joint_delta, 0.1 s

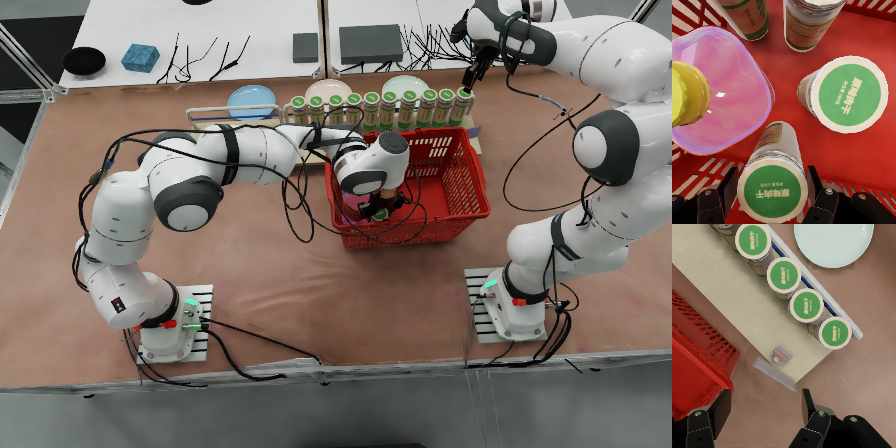R joints -8 -3 18 -111 0 109 -36, 539 -433 346, 0 0 -100, 71 -70 0, 66. L joints -56 36 -17 -90 10 123 -91, 222 -131 139, -1 2 -100, 24 -97 -2, 64. Camera -293 11 1165, 44 -1 -90, -6 -100 -2

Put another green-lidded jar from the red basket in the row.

R500500500500500500500499 L498502502489504521492459
